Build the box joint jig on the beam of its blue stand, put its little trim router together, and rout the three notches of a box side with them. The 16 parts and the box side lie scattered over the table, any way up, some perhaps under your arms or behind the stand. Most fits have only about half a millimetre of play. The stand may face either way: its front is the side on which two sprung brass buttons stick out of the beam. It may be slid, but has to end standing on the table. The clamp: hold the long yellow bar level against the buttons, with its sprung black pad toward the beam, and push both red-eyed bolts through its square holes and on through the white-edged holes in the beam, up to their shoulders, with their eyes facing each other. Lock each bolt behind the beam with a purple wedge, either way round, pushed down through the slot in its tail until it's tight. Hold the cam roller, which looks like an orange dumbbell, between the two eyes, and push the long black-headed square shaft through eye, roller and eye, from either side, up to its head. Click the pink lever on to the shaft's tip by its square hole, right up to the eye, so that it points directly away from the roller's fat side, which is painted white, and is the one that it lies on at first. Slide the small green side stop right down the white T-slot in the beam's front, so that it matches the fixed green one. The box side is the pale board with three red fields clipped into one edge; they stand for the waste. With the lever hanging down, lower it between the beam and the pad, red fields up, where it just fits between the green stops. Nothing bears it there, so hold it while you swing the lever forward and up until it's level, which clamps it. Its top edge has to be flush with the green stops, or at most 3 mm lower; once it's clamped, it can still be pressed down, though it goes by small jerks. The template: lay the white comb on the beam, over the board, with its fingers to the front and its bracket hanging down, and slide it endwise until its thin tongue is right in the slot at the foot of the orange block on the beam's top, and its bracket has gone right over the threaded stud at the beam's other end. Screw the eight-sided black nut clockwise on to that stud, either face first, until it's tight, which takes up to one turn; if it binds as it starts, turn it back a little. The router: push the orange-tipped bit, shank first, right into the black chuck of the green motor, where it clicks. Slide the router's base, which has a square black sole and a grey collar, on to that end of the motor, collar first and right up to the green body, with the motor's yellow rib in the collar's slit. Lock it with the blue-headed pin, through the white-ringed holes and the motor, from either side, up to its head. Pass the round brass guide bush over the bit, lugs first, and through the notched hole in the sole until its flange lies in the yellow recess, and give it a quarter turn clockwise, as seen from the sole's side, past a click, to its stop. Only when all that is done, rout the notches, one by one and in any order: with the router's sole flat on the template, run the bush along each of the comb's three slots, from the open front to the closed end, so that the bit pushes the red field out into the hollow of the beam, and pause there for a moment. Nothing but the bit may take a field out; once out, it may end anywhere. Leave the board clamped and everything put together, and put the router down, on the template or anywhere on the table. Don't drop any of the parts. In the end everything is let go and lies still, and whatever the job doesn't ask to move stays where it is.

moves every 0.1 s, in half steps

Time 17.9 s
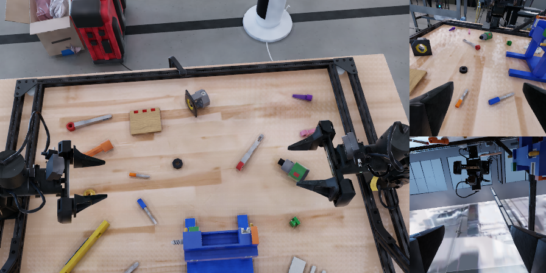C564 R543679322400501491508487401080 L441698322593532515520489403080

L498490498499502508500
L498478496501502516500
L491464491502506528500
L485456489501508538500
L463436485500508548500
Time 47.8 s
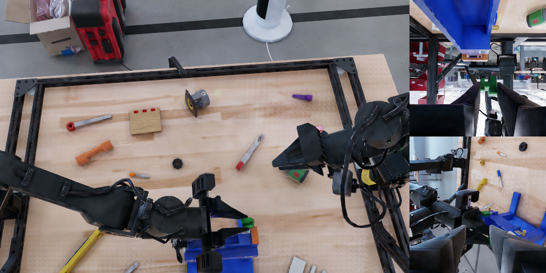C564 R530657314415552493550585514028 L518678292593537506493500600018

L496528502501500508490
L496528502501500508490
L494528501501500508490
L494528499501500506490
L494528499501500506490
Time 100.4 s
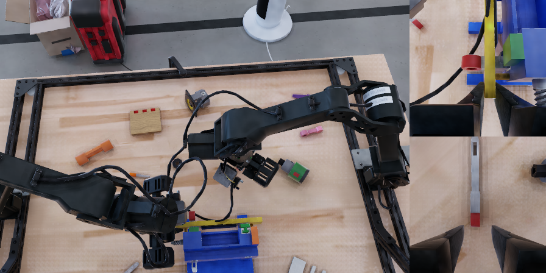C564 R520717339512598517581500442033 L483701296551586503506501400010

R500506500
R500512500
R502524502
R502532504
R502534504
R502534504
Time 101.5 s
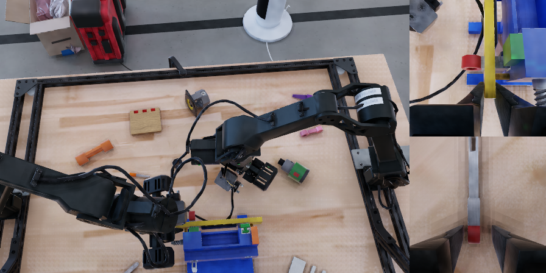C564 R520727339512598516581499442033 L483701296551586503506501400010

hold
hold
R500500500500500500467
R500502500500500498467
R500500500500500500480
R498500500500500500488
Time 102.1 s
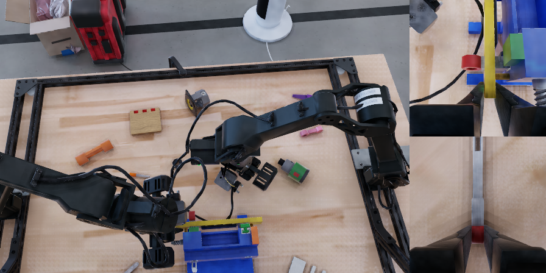C564 R520727340513598516581499442013 L483701296551586503506501400010

R500500500500500500488
R500500500500500500488
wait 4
R500482500
R500464500
R498444500498514504490
R500436498498528506490
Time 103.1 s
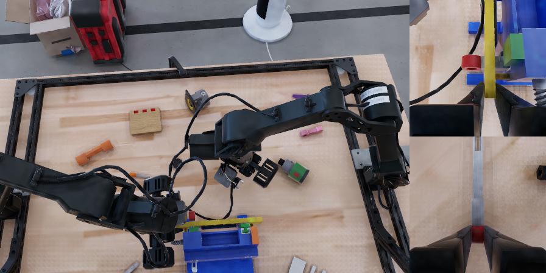C564 R520719340512598516578500438013 L483701296551586503506500400010

R498450496495552508490
R497470494493568509490
R497482494493576509490
R495484494495576508490
R493482491493576507490
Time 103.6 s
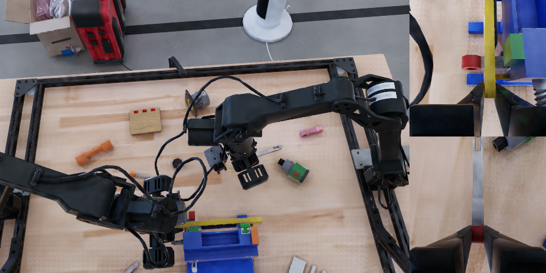C564 R519712339512599505529501404013 L483701296551586503506500400010

R495482492492576505490
R495482494492576503490
R495480494492576501490
R495480494492576501490
R495480494492578499490
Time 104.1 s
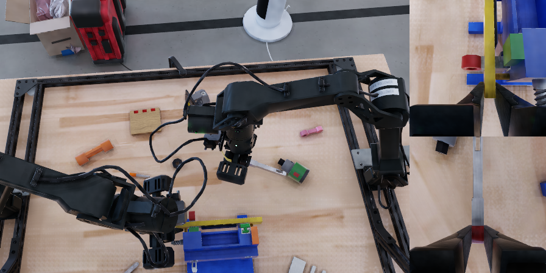C564 R519708337509599493464497407013 L483701296551586503506500400010

R495480494492576497490
R492480495490576495490
R495478494489576493490
R493476493489576493490
R492478495491576491490
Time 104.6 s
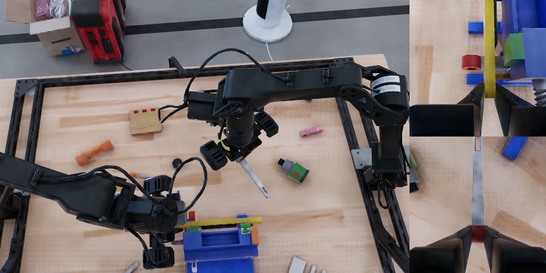C564 R517703336506598481413495450013 L483701296551586503506501400010

R494478496489574489490
R495480490489564491490
R497482484491554491490
R499490470494532496490
R500494458498512498490
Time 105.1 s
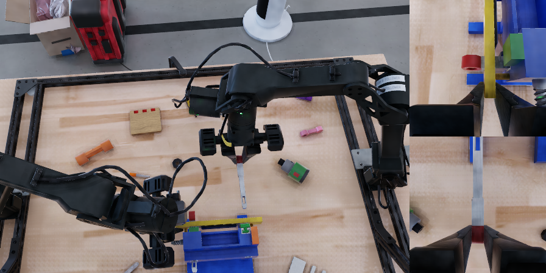C564 R517700331502597474400501494013 L483701296551586503506501400010

R502498472
R501498492
hold
hold
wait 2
R498498498500502502490
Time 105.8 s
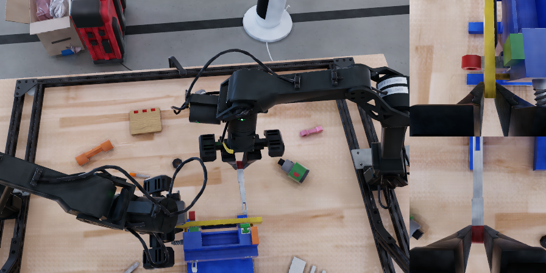C564 R517699329502597474400500493013 L483701296551586503506501400010

R496500500500506502490
R499500494
R499500486
R500500482
R501500484
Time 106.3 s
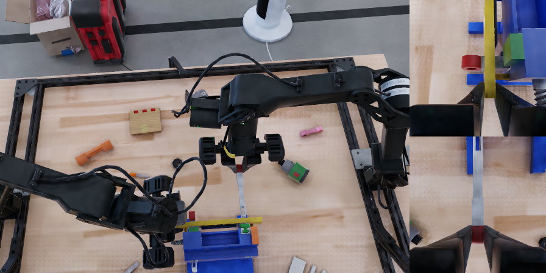C564 R517699327501597474400500495013 L483701296551586503506501400010

R502500482
R502498478
R500500476
R502500476
R502502482
